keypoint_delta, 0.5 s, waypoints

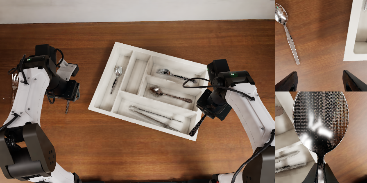R 252 797 232, -1 100 -7, 77 -4 -64, 8. L -250 789 299, 15 99 4, 97 -14 -21, 54. Camera 912, 0 93 37, 100 0 0

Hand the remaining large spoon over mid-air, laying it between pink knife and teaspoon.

R295462533507499508493501516 L579482395544470549559466606
